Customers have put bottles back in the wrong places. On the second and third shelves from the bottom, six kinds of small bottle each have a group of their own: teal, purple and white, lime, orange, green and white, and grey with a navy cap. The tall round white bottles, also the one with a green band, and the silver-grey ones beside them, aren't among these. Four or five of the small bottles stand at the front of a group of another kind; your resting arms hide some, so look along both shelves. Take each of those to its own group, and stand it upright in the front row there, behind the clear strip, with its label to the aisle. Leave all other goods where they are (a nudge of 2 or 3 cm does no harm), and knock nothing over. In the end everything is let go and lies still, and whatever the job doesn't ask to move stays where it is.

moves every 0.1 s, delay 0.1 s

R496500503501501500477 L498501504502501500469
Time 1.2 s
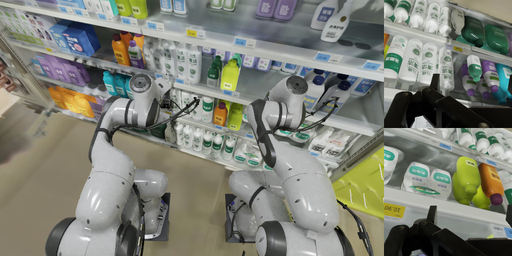C552 R577684417501588547400501500089e560640268 L454681420500587549400498502089e434640271

R491500506503501499477 L495502509503502499469
R480500514506503499480 L489505520508505498472
R469500521509504499490 L483508530511508497483
R461500525511505499500 L478513537513509496493
R458500527512505498500 L477517539513509496500
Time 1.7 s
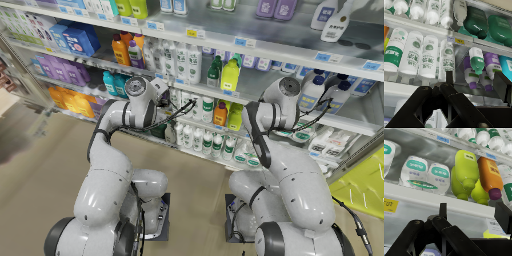C552 R572684421503585552400503502066e559639269 L452682426504583555400500507058e433639272

R458501527512506498500 L478520540512509497500
R458501528512506499500 L481521539512509497500
R458502528512506499500 L484522539511509497500
R459502528511505499500 L486523539511510497500
R459504528511505499500 L487524539510509497500
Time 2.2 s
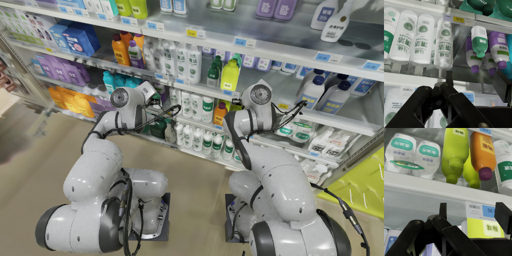C552 R556684431509577564400506508066e555637272 L442689439513573567401502516058e427632281

R461505529512506499500 L487525540510509497500
R463508529513507499500 L487526539509508497500
R465511529513508499500 L487526538509507497500
R468515528514508498500 L488524536508506498500
R469518527515508498500 L488520535507506498500
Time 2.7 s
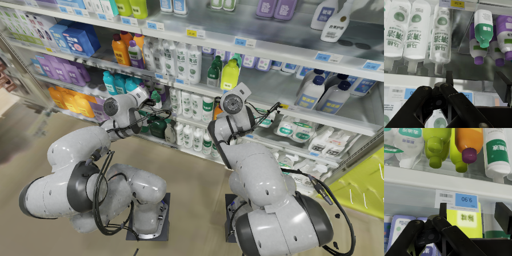C552 R540686440515566574401506514066e545633279 L435699451522564574403504525058e412624299

R474521524516508497500 L487517535507505498500
R478524521516508497500 L487516535507505498500
R485526516516508497500 L487516534507505499500
R490527512516508497500 L487517534508505499500
R497529507517508496500 L486518535508505499500
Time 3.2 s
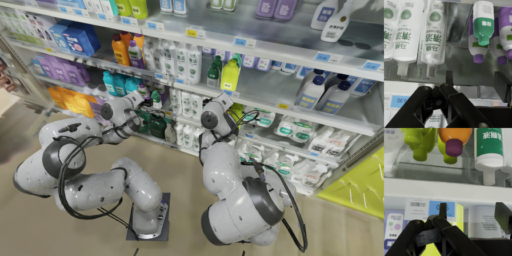C552 R528697448522552583403505523066e522637287 L430708462528558577405504531058e395626317

R502530504519509496500 L486520537509506498500
R507533503519509495500 L486520538509507497500
R511534504519509494500 L487521538510507496500
R513533507519508494500 L487522539510507495500
R513532511519507494500 L487523539510506494500
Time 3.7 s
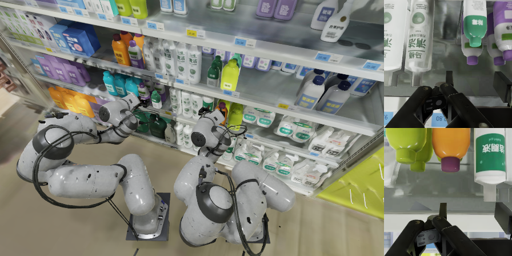C552 R526713448530538587405502532066e501657290 L423718473531552579407501536058e379637331

R514531517519506494500 L487524540510506494500
R512530522520506494500 L487525541511506494500
R512523531516504495500 L489526542512507494500
R512517538513502495500 L491528543513508494500
R511507536509501497500 L498527544511507494500
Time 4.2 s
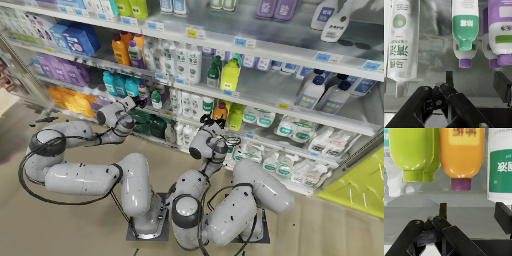C552 R530728452538522590408501539066e490686292 L416727484537544582409499542058e366656340

R508503531506500498500 L502524543509506494500
R503501523503500500500 L506520539506504495500
R499500514 L509514535504503496500
R496500509 L510511530503502498500
R496499506 L509508525502502499500
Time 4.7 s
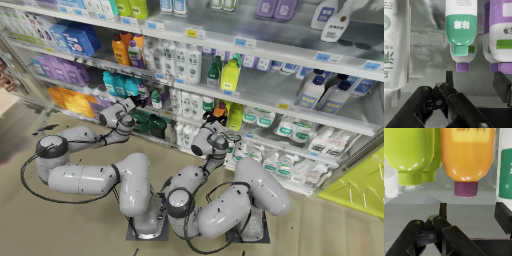C552 R534730459540518590409501541066e485695301 L416735495543536583411501546058e359675347

R496499505 L507508521
R497499505 L505507518
R497499505 L504507516
R497499505 L504507515
R497499505 L504507515
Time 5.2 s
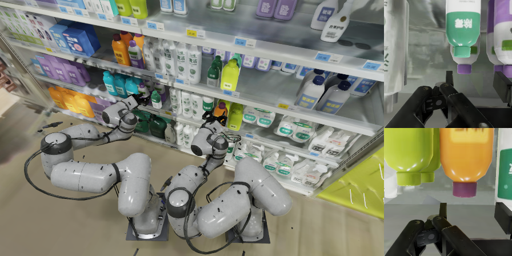C552 R534730460540518590409501541066e485695301 L418736500544535583412501547058e360678353

R497499505 L504507515
R498498504 L503506513
R499498504 L502505511
R500499503 L501504509
R501499503 L501504507
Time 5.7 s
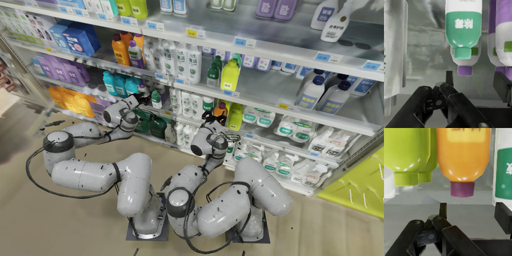C552 R533730460539517590408500540066e485696302 L419737502544535583412501547058e360679355

R501499502 L501504506
R501499502 L501503504
L501501503
L501500502
L501500502
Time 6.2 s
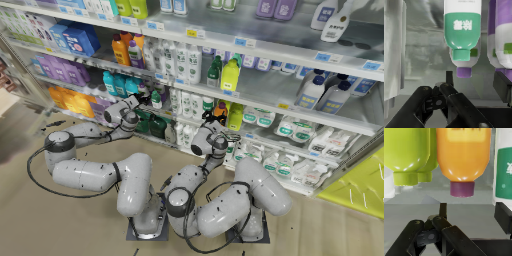C552 R533730460539517590408500540066e485696302 L419738503544534583412501547058e360680356

L501500502
L501500502
L501500502
L501500502
hold
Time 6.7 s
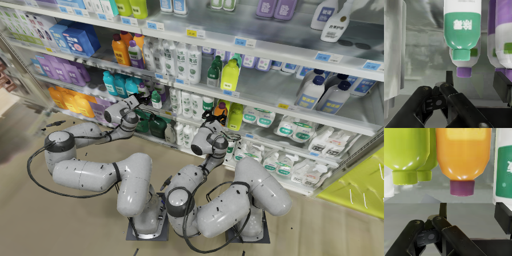C552 R533729461539516590408500540066e485697302 L419738503544534583412501547058e360680356

hold
hold
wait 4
R502502503
R504504506
R510507516
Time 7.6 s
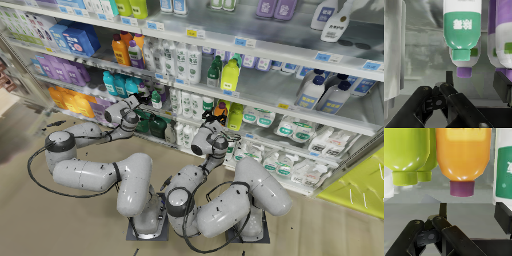C552 R533730461539517590408500540066e485697304 L420738504544534583412500547058e360681356

R515510525
R518510535
R519509541
R517507541
R513506539
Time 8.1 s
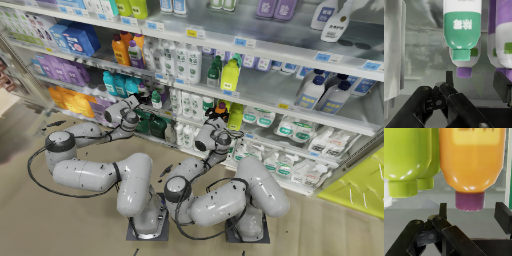C552 R539733470540517590408499540066e482699316 L420738504544534583412500547058e360681356

R508505529
R503503521
R498500512
R496499506
R495498502500499498460
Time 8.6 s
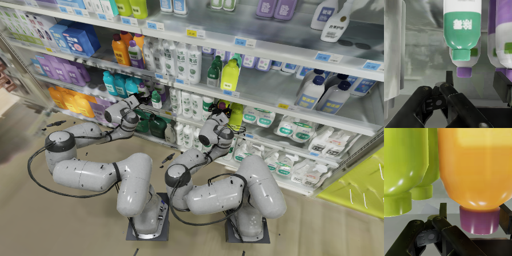C552 R543735479540517590409498541066e481702329 L420738504544534583412500547058e360681356

R496497501500499498460
R497497500500499498460e500495501
R497496500500499498460e499494501
R498497500499499498460
R498497501498500498460
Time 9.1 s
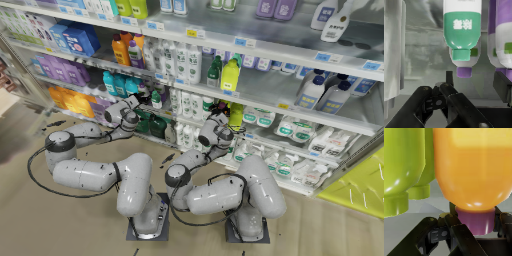C552 R543735479539515591408498540043e481703329 L420738504544534583412500547058e360681356

R499493500498500499460
R499489500498500499460
R499478499
R499467498
R499458497
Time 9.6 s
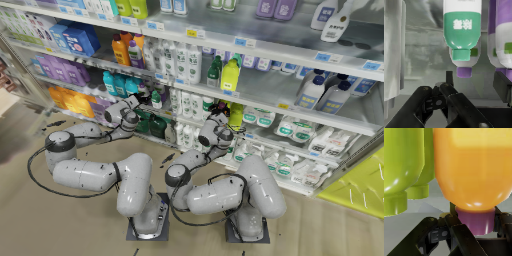C552 R542735479539515591408499539042e481702329 L420738504544534583412500547058e360681356

R500452496
R501457494
R502465493
R502474492
R502480493
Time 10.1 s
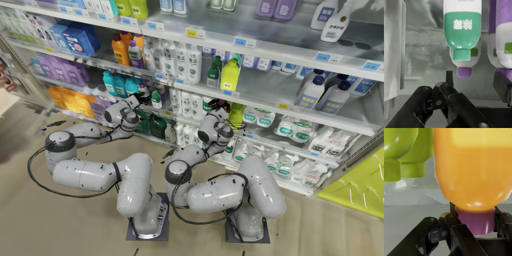C552 R541726480539516591408499539042e480694329 L420738504545534583412500547058e360681356

R501482493
R501482494
R501482495
R501482495
R501482495
R501482495
R501482495
R501484495
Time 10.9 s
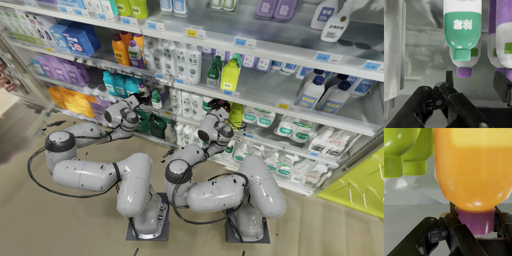C552 R542724479539516591408499540042e480692329 L420738504545534583412500547058e360681356

R500489496
R500495498
hold
hold
R499501502
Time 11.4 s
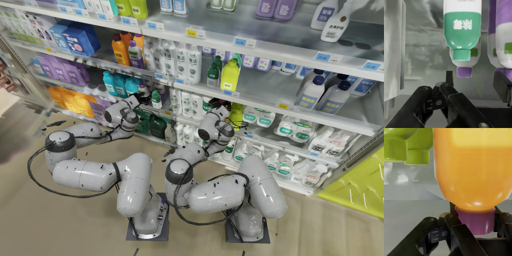C552 R542721478539517591408500540042e481688327 L420738504545534583412500547058e360681356

R499501502
R499501502
R499501502
R499501502
R499501502
R499501502
R499501502
R497500497
R496500492
R491500480
R489499467
R487499456
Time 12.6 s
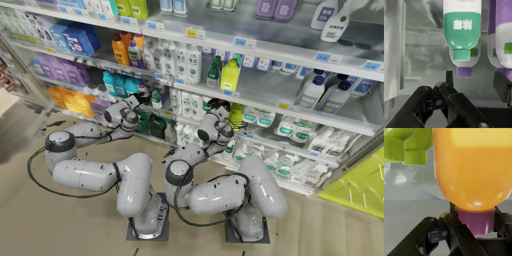C552 R540721476538517591408501538042e481687324 L420738504544534583412500547058e360681356

R488499449
R489498447502503501490
R491498447502504501490
R493493449502504502490
R495489451502504501490
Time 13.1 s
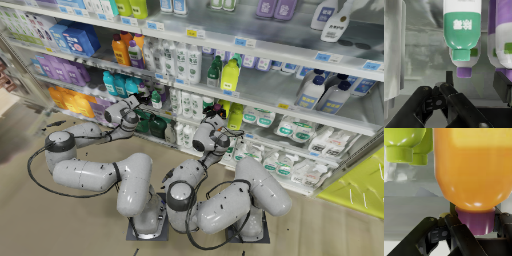C552 R532720460536517592407502536042e485687303 L420738504545534583412500547058e360681356

R499477461503504501490
R503466471503504501490
R507448484504504501490
R509437493503504500490
R511429498502504499490
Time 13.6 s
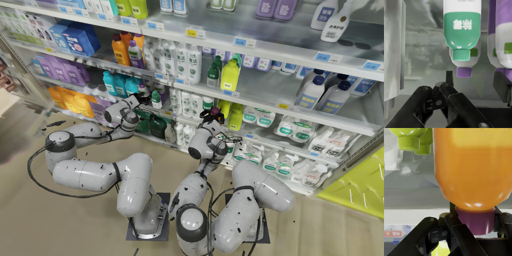C552 R528710448536515592407500537042e495685284 L420738504544534583412500547058e360681356

R510427499500503499490
R510428498499503499490
R509430498498503500490
R509432498497502500490
R509432499497502500490
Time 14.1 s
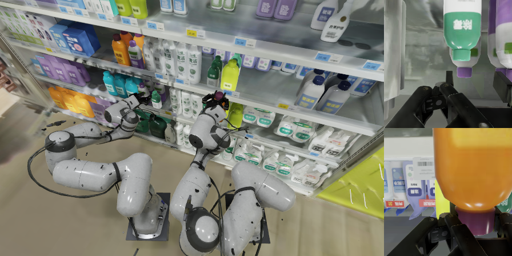C552 R531680448538510592408499538042e499677281 L420738503545534583412500547058e360681356

R513432499497502499490e511472498
R517432498497502499490
R522439497497501499490
R525446497
R528458496497501500490
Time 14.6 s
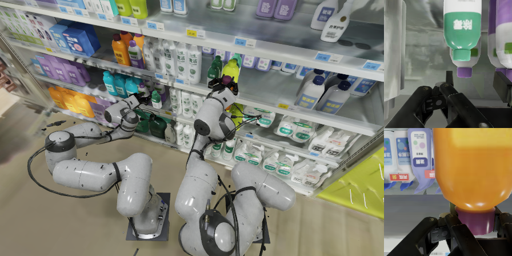C552 R538654446539508592408499539042e503668279 L420738503545534583412500547058e360681356

R529467496e512476501
R530476496497500500490
R529482496
R523488497498500499490
R520493498
